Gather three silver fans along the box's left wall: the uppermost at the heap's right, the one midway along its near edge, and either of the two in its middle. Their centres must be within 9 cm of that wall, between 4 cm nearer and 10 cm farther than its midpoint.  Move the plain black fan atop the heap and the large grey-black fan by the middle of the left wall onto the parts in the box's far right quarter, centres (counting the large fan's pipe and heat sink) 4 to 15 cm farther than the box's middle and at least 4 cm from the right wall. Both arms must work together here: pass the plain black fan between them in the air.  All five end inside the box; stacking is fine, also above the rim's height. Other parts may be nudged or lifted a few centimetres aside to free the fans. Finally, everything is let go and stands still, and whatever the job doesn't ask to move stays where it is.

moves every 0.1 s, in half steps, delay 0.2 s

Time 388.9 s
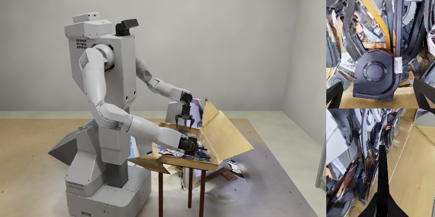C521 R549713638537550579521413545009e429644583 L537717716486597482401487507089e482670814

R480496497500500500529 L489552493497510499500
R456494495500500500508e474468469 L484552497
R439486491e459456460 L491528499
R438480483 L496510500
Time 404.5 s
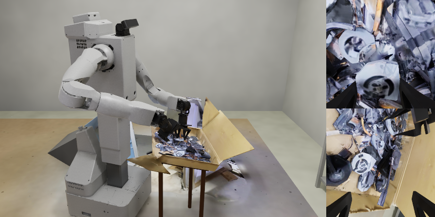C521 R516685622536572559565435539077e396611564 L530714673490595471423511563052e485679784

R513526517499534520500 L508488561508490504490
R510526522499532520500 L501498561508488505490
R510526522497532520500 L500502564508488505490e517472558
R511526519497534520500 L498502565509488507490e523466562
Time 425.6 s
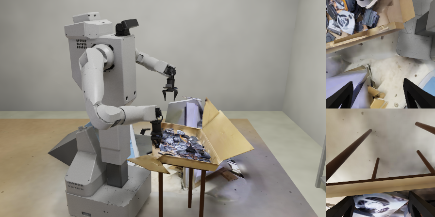C521 R493721660504600492516508598067e425645582 L514679757493591460402500518064e453626865

R496468500499500539490
R490466497499500539490
R488464496499500539490e566456499
R488454492494506519490e546444485
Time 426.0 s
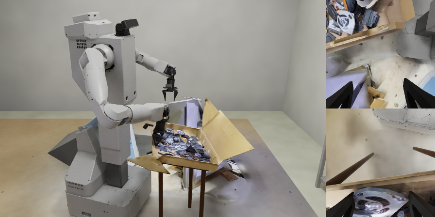C521 R489717661473596494515511598067e433642584 L514679757493591460402500518064e453626865

R484436491492514507490e525442476
R507430502486524492490
R531436508482530485490
R548460531484526487490
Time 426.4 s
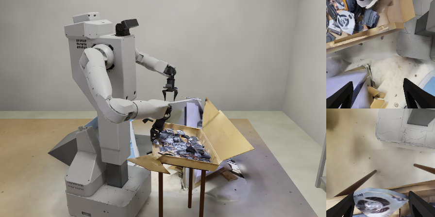C521 R484709663463593494523516596067e441637584 L514679757493591460402500518064e453626865

R556478547487520488490e569488532
R556490558489518489490e577488540
R563488554487520488490
R564486553489520487490
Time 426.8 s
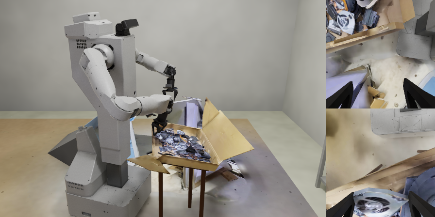C521 R491706672468594491541522589067e448636588 L514679757493591460402500518064e453626865

R559490555489520489490
R554492554488520492490e566492550
R556492554488520490490e566488552
R561488554488520490490
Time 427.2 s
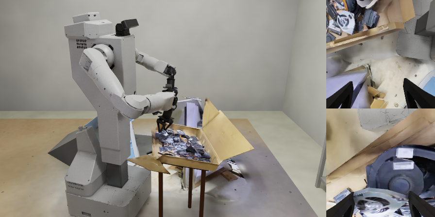C521 R501706683473596489556525579067e460637598 L514679757493591460402500518064e453626865

R560486557489520489490
R559490555488520490490
R554490554488520492490e557484560
R556488554490520491490e557478562
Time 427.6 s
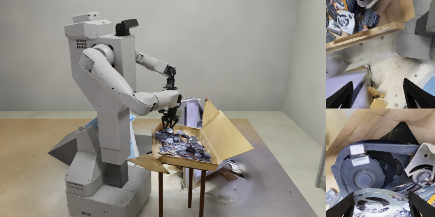C521 R511707694476596486568527568067e471637609 L514679757493591460402500518064e453626865

R559486555489520489490
R557488556489520489490
R553490557488520492490
R551490558488520492490
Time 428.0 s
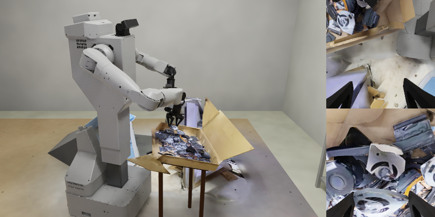C521 R521707705480596482579526555067e480636622 L514679757493591460402500518064e453626865

R555492556488520492490e543478576
R547508553491518493490e535486572
R543518546493516492490
R527512526496508495490
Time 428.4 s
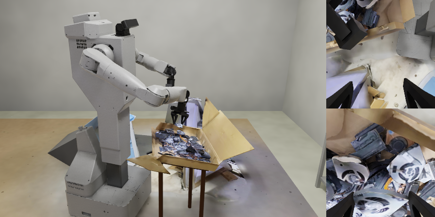C521 R529709717482596478587526541067e486635636 L514679757493591460402500518064e453626865

R511520511
R504530499
R503534497
R502526499
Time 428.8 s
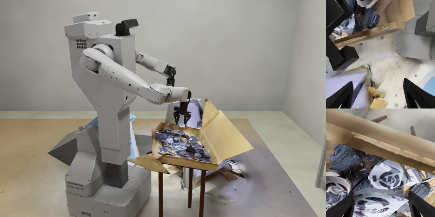C521 R533714721484596478590524537067e488637643 L514679757493591460402500518064e453626865

R503510501
R504504500
R506506498e491518505
R507508495e489520506
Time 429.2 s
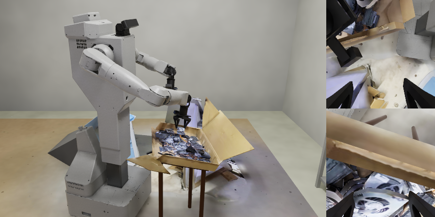C521 R532719722483596477589525537067e486640645 L514679757493591460402500518064e453626865

R499512496
R499510496
R502508495
R503500497
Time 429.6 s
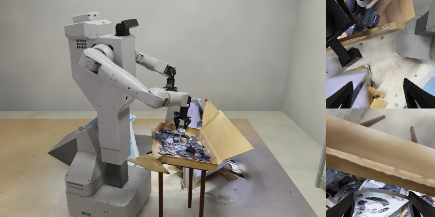C521 R533722722484596477590524537067e485643646 L514679757493591460402500518064e453626865

R503496497
R505494496e496504501
R505492496
R501494497
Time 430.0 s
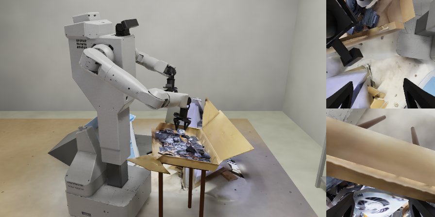C521 R533724722484596477590524538067e485644647 L514679757493591460402500518064e453626865

R502492495
R504492494
R503494497
R504496499
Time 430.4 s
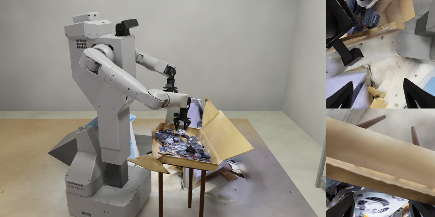C521 R533724722483596477589525538067e484644647 L514679757493591460402500518064e453626865

R501498497
hold
R501498497498502501515
R501500497498502501515
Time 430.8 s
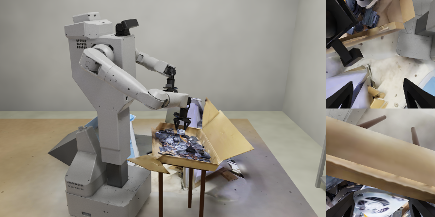C521 R533723722483596477589525537067e484644647 L514679757493591460402500518064e453626865

R503500501500500500511
hold
hold
hold
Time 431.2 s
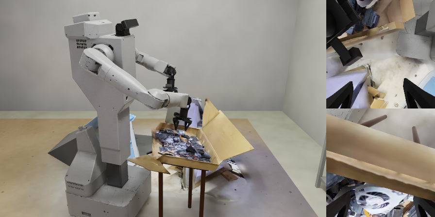C521 R533723721482596477589525537080e485644646 L514679757493591460402500518064e453626865

R500468500
R498436501
R504400492
R507384485
R505378474
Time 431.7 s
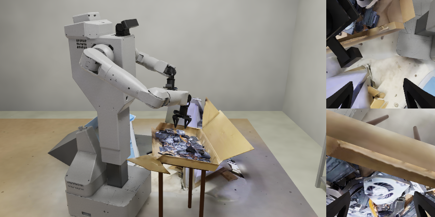C521 R532713722482596477589526538080e486639644 L514679757493591460402500518064e453626865

R503380473
R503428484e521434471
R505472492e510466488
R500502496
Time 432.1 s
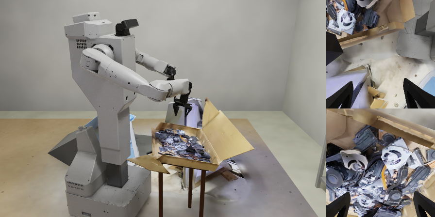C521 R533690718482596478589525537080e490628637 L514679757493591460402500518064e453626865

R491512499
R494506502
R496504501
R498504501
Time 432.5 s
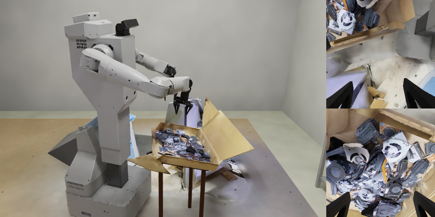C521 R533691717483596477589525537080e491625636 L514679757493591460402500518064e453626865

R498502501
hold
hold
hold
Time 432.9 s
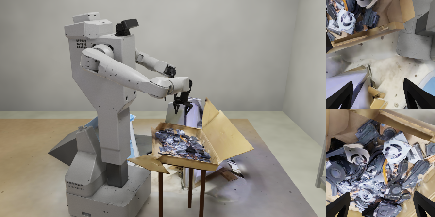C521 R533691717483596477589525537080e491625636 L514679757493591460402500518064e453626865

hold
hold
hold
hold
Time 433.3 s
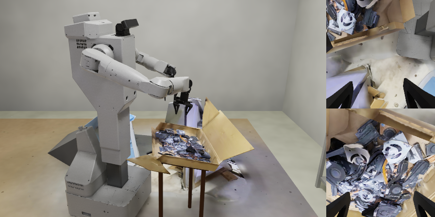C521 R533691717483596477589525537080e491625636 L514679757493591460402500518064e453626865

hold
hold
hold
hold
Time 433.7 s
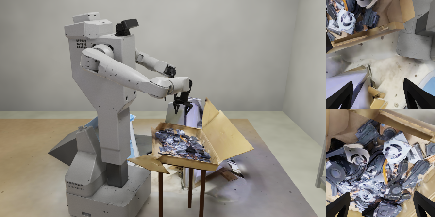C521 R533691717483596477589525537080e491625636 L514679757493591460402500518064e453626865

done
